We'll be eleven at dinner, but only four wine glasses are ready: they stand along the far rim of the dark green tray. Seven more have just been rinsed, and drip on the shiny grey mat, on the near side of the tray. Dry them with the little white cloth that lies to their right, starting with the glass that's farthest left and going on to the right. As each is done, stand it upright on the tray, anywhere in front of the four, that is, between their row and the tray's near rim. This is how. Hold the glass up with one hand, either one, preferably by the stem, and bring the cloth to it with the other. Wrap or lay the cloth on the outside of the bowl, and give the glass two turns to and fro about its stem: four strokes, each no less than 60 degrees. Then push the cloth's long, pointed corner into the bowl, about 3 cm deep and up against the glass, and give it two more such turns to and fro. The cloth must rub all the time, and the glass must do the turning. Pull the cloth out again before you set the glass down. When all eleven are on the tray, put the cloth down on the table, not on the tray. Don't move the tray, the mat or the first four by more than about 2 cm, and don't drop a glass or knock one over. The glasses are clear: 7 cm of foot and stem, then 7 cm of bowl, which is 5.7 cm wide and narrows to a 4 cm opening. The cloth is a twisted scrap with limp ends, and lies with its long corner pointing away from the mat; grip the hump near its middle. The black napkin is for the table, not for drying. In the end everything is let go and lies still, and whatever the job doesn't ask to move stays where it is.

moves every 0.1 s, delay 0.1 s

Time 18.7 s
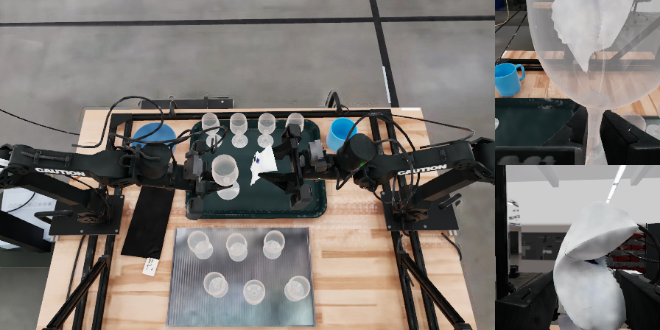C565 R504656327403476490490500599040 L490684330593536500500501400008

hold
hold
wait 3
R495497500 L500499500499497497493
R490494500 L500499501498493494493
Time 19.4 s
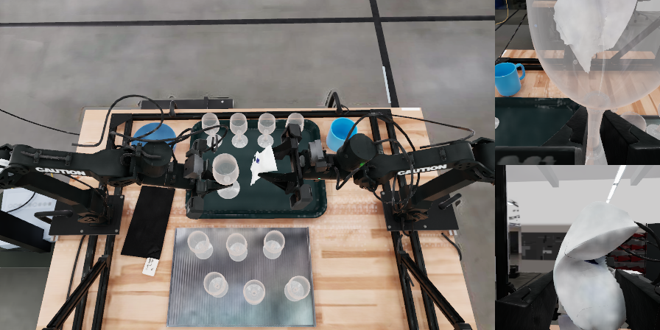C565 R504656327403476490490500599040 L491684330594535500500501400008

R488491500 L499499502497490493493
R491494499 L499500501498493495493
R491494500500499500500 L499500501498493495493
R489494500 L499499501498492494493
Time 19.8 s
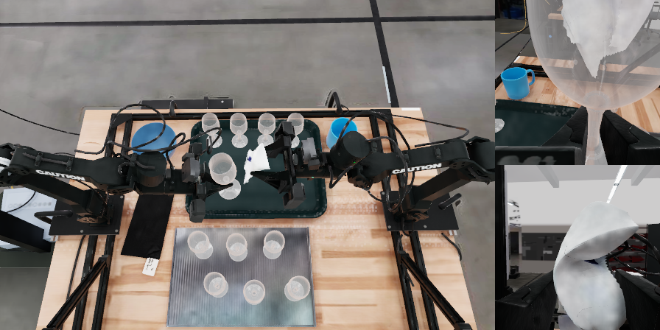C565 R500653327404476490489500599040 L491684330596528509510498401008

R488491501 L499499501497490493493
R492494500501499500500 L499499501498493495493
R491495500 L499500501498493495493
R489493500 L499500501498492494493
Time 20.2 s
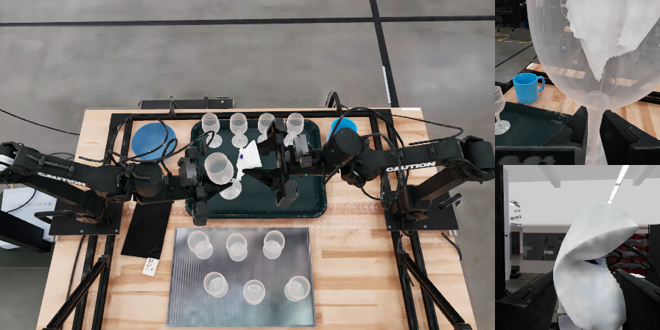C565 R496651327404476489489500599040 L490683330596521518520494402008

R487492500 L499500501497491493493
R492495500 L499500501498493495493
R492495500501500500500 L499500501498494496493
R491495500 L499501501498493496493
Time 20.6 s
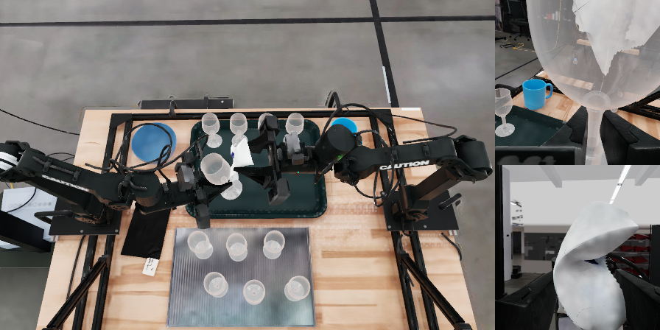C565 R492649327404476488488499599040 L490683330595513528529490405008

R491493500 L499500501498493495493
R492494500500499499500 L499500501498493495493
R493496500 L499500501498495497493
R494497501 L499500500498496497493
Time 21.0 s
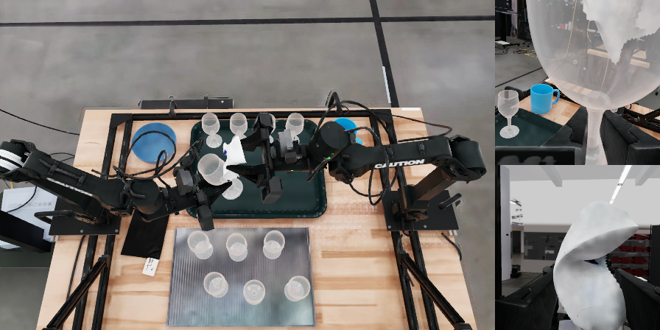C565 R488646327404477487487499599040 L489682331593508537537486408008

R494496501 L499500501499496497493
R494495500 L499500501499495497493
R495497499 L500501500499496497493
R495498500 L500500500499496497493
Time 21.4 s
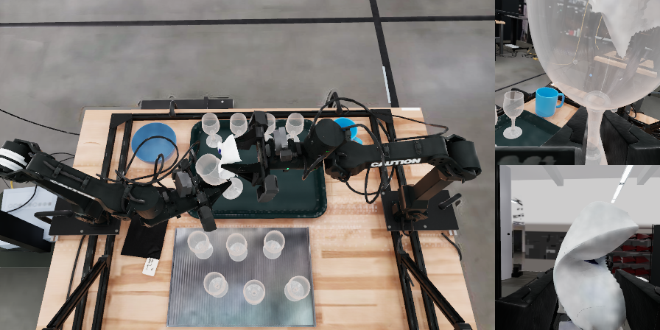C565 R486645327404477487487498599040 L489682331591504542542483411008

R496498500 L499500501499496498493
R496497500501499500500 L499500501499497498493
R496497500 L499500500499497498493
R496498500 L500501500499497498493
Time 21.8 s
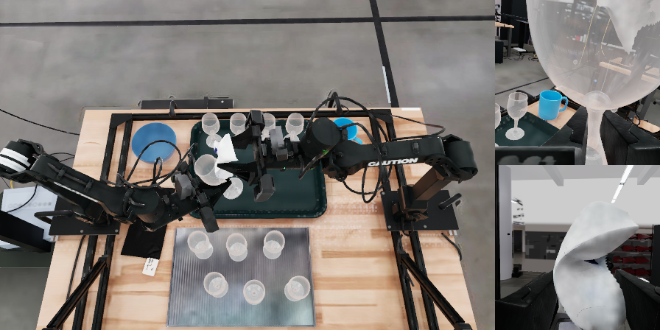C565 R484644327404477486487498599040 L489682331589502546545480413008

L499500501498492495493
L498500501496488491493
L498499501501498493493
L500499499508512498493
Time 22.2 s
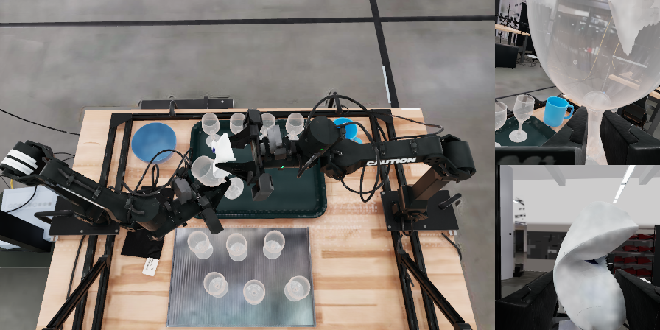C565 R483643327404477486486498599040 L488682331584496555552474419008

L502500498511518500493
L501500497511519500493
L500499498511518500493
L500500497511519500493
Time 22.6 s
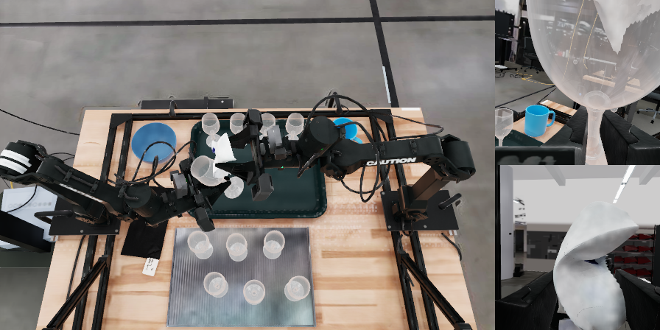C565 R483643327404477486486498599040 L489682331594490533532485406008

L501500497511519500493
L500501498511518500493
L500500497511519500493
L500499497511519499493
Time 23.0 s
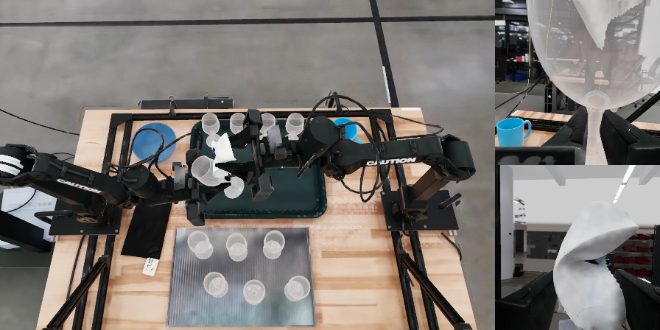C565 R483643327404477486486498599040 L490682330599487510509497400008

L500500497511518499493
L499501497511518500493
L499500497511519500493
L499500497510519500493
